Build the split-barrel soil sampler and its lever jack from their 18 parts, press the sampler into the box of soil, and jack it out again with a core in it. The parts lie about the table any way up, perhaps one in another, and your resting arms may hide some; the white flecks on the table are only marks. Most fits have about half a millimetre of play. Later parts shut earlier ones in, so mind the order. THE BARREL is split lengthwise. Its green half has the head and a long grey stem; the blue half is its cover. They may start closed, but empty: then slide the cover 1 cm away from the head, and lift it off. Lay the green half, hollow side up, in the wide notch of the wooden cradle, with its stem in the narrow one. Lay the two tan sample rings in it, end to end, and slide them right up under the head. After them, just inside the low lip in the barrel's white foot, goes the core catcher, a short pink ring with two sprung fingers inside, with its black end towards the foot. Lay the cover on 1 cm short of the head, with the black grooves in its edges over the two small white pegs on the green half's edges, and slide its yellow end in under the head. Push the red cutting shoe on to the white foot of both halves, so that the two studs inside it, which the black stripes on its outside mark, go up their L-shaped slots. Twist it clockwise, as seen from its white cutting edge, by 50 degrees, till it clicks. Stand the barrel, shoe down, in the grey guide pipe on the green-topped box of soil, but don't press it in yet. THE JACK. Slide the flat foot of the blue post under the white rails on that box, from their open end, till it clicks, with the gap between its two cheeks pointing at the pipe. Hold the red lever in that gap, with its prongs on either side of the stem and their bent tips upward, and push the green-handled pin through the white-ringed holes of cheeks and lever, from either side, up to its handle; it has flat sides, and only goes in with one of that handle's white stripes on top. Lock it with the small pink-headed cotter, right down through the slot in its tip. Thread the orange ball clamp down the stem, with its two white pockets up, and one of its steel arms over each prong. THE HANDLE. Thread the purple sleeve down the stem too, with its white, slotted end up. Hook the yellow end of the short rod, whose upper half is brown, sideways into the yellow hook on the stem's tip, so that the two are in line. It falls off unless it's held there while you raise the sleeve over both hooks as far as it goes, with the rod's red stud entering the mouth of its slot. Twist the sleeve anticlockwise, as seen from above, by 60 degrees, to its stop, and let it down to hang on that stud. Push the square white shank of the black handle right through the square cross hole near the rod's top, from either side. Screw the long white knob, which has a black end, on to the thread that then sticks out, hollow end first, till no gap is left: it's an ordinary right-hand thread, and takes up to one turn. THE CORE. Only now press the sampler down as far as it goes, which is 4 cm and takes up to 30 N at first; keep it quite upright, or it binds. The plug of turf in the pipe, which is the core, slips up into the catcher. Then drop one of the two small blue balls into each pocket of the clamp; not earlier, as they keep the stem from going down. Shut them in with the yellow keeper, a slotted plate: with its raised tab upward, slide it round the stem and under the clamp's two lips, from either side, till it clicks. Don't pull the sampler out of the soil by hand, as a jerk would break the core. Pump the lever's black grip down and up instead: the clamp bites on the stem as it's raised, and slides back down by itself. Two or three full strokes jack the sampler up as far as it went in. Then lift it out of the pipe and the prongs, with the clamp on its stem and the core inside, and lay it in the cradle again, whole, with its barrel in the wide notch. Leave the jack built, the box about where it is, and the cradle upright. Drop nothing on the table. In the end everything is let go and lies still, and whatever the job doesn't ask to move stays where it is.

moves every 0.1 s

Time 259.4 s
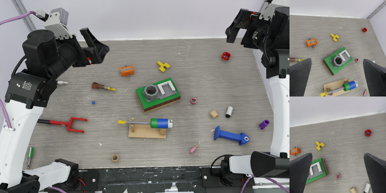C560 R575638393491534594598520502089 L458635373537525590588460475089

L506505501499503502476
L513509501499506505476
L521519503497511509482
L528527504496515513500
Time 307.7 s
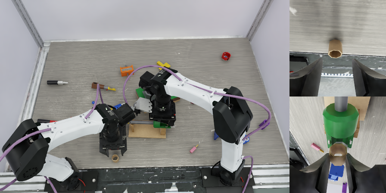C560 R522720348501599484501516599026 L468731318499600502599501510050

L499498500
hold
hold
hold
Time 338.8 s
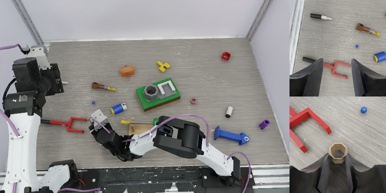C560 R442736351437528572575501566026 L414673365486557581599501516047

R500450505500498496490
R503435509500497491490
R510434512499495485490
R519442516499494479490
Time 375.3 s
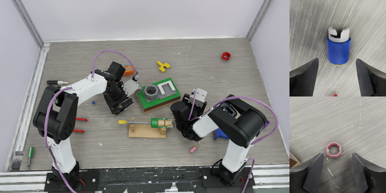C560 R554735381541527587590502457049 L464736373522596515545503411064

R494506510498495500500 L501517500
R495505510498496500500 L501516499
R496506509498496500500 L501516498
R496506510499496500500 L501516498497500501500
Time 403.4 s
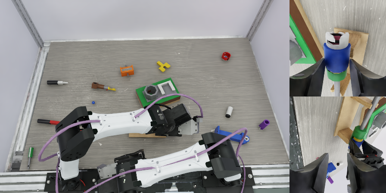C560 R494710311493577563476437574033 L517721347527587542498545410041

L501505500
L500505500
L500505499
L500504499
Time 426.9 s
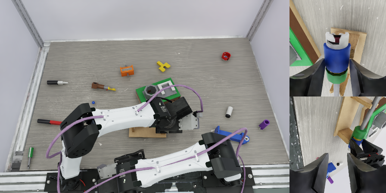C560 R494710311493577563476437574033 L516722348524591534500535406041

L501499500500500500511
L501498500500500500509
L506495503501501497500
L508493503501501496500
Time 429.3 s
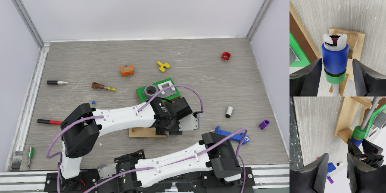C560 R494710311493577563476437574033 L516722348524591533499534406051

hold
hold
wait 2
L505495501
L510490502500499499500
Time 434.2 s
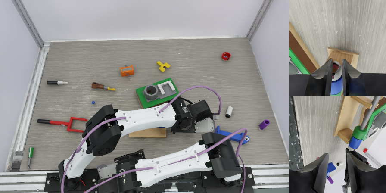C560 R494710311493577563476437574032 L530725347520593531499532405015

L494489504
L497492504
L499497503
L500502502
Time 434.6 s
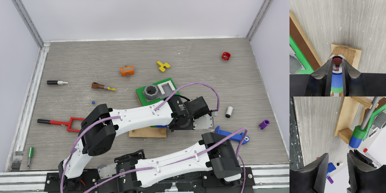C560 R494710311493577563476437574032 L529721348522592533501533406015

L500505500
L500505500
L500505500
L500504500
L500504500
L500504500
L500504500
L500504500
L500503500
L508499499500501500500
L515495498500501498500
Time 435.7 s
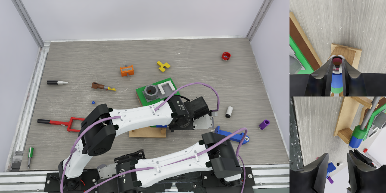C560 R494710311493577563476437574032 L529721348522592533501533406015

L520495495498502498500
L523494491496502498500
L506482491492503493540
L489471492489503488540
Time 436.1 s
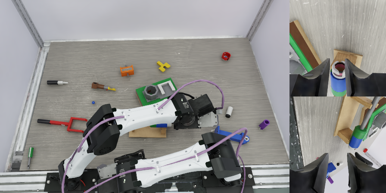C560 R494710311493577563476437574032 L533720349524592530501531405039

L472466490488504485540
L467454493490504480512
L476449497494504477508
L480456494496506474500
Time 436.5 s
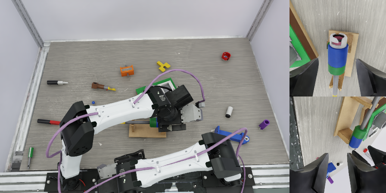C560 R494710311493577563476437574032 L519712347534591522504522403064

L479469490496508474500
L482482489496508479500
L486485492498508476500
L493486495500509472500
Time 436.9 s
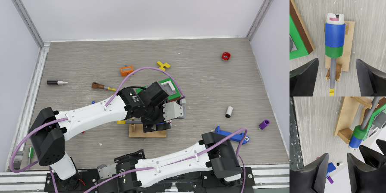C560 R494710311493577563476437574032 L509710345546587518505518402064

L494496495501511470500
L497496499503512468500
L509495504506513466500
L515493507508514467500
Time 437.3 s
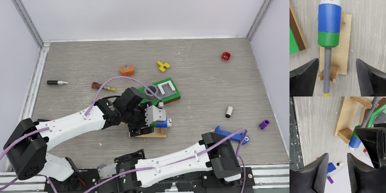C560 R494710311493577563476437574032 L499717343565574515505516401064

L520488506509513472500
L520483507510512475500
L518479506511510478500
L514480505510509480500
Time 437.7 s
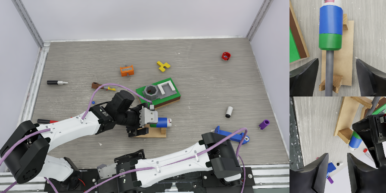C560 R494710311493577563476437574032 L500720345577562515503521402064

L510482504509508483500
L509483504509507485500
L508484503509506486500
L506485503509506487500
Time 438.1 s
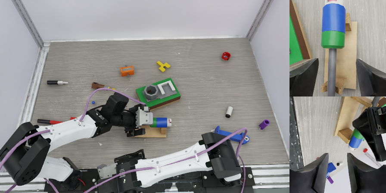C560 R494710311493577563476437574032 L499721346581556517502525403064

L508483502507506489500
L509481502506505490500
L511480500505505492500
L510482499504505493500
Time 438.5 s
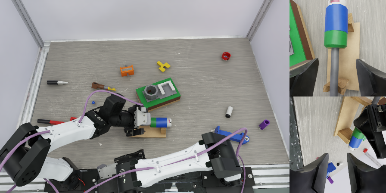C560 R494710310493577563476437574032 L498720347583553518503528404064

L509484498503505493500
L509485498503505494500
L508486498503504494500
L505489499502503496500
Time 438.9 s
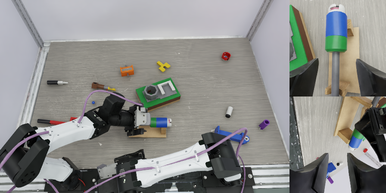C560 R494710310493577563476437574032 L500718346586549516501530405064

L503493500501501497500
L502498500
hold
hold
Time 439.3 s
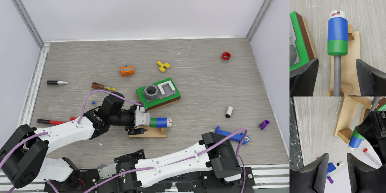C560 R494710310493577563476437574032 L501716346587546516500532405064

L499502500
L499503500
L499503500
L499503500
L499503500
L499502500
L499502500
R506495502498501503533 L499502500
R512490504497503506533 L499502500
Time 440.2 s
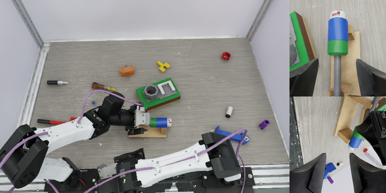C560 R494710311492577563476437574052 L501716347587546516500532405064

R525480507494505511524 L499502500
R534470507491507517500 L499502500
R540468509490509521500 L499502500
R541472509490510523500 L499502500
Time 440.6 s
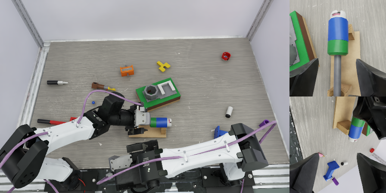C560 R505701313484579559488439579065 L501716347587546516501531405064

R531483506491509518500 L499502500
R530493507491509518500 L499502500
R530497509491510519500
R534501515491511522500
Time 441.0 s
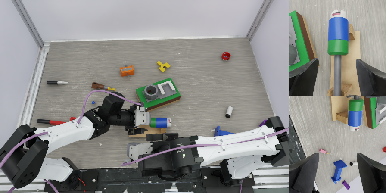C560 R515698316476580555502444583065 L501716347587546516501531405064

R531498518492512525500
R522500522494513527500
R515504525496513526500
R509506530500513525500
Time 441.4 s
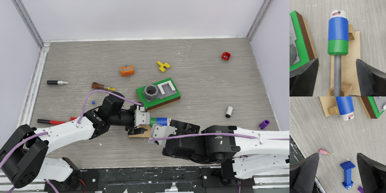C560 R528697324465576555526452584065 L501716347587546516501531405064

R505505535503512524500
R501500539506512524500
R499497543509512523500
R497493546510511522500
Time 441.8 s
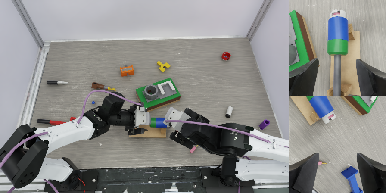C560 R535700337461565565553458574065 L501716347587547516501531405064

R495491548512511522500
R490490536509506517500
R488488537510505517500
R487486540510505517500
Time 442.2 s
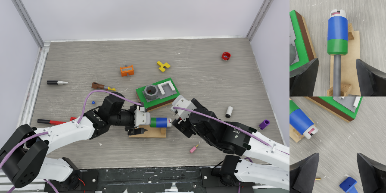C560 R537699348461555574567461563065 L501716347587547516501531405064

R490488539509506515500
R491489543509506515500
R488488545509505515500
R491490550509506516500
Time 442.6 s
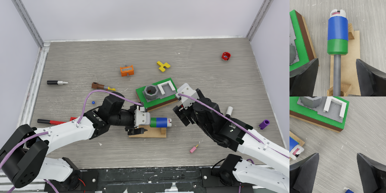C560 R538699359465547581578466553065 L501716347587547516501531405064

R491488552510505516500
R490484553511503516500
R489481554511503516500
R489479542511501514500
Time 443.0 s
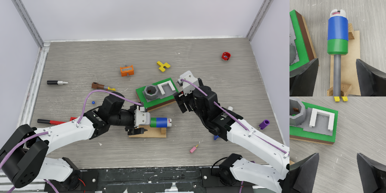C560 R538701372469543585584471546065 L501716347587547516501531405064

R492481542511501514500
R495479545512501514500
R501481553512503515500
R498483541510502513500
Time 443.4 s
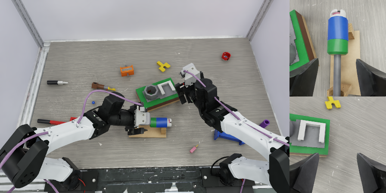C560 R540705384472540587589476539065 L501716347587547516501531405064

R500480541512501513500
R502477542514502514500
R510480550514503514500
R506482540512502512500
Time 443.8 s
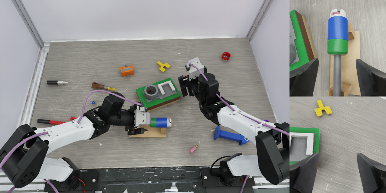C560 R544707394475536590592481533065 L501716347587547516501531405064

R508480538513501511500
R510478539514501511500
R518482545515503512500
R513483536513502510500
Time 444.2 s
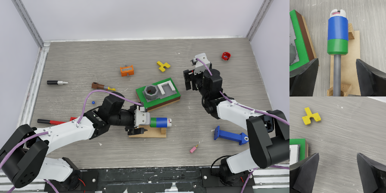C560 R550710403479531592595485527065 L501716347587547516501531405064

R514484533513501509500
R516482533515500509500
R525486538515502509500
R520487531513501507500
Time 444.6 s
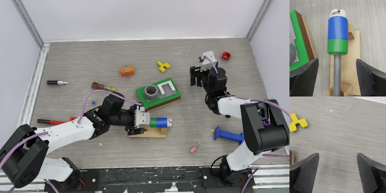C560 R558714410482528594597489521065 L501716347587547516501531405064

R519486527514500507500
R520482527516500507500
R530486530516501507500
R524487525513501506500
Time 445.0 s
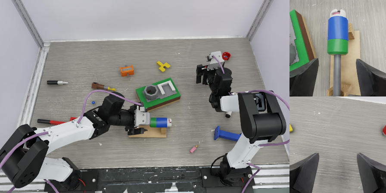C560 R565717415485523596598492518065 L501716347587547516501531405064

R524487522514500505500
R524485521516500504500
R532489522516500504500
R527489518514501503500
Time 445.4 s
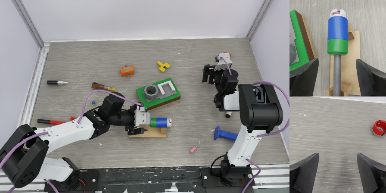C560 R576722419489519598599496512065 L501716347587547516501531405064

R527488516514500503500
R526486516516500503500
R533490516516500502500
R529491513513501502500
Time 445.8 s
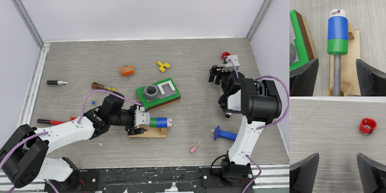C560 R585726422493514599600498507065 L501716347587547516501531405064

R529492512513501501500
R528489513515500500500
R535494515515501500500
R532495511513501500500
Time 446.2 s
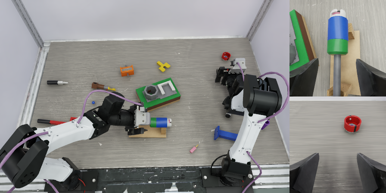C560 R595730424498510599600499502065 L501716347587547516501531405064

R526494520512501500500
R516489529512500499500
R514489535512499499500
R512493526509500499500
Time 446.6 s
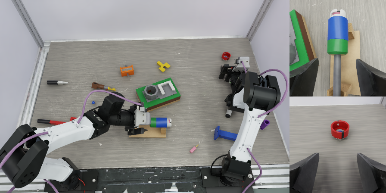C560 R600732431500505600600499500065 L501716347587547516501531405064

R507494521507499499500
R504493518506499499500
R503492519506498499500
R501494517505498500500
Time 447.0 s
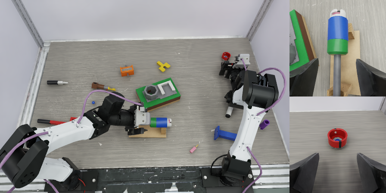C560 R602731437500501600600499500065 L501716347587547516501531405064

R499498515503498500500
R498499511
R498501509
R498503507501499501500
